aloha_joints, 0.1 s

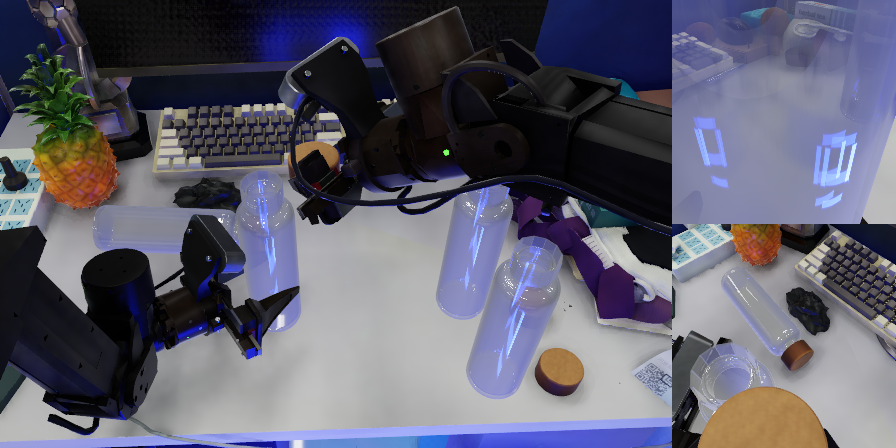R joints 36 103 92 -25 -7 -6, 410 25 244, 56 57 -60, 71 -70 0, 49. L joints -12 125 48 65 49 10, 423 80 71, 47 -87 -13, -88 -47 1, 63. Camera -25 56 625, 69 -8 -72, -11 -99 0
[-0.202, 2.184, 0.834, 1.136, 0.857, 0.179, 0.71, 0.631, 1.803, 1.604, -0.443, -0.117, -0.100, 0.56]

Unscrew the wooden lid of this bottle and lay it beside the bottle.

[-0.202, 2.184, 0.834, 1.136, 0.857, 0.178, 0.25, 0.672, 1.747, 1.534, -0.392, 0.073, 0.049, 0.09]
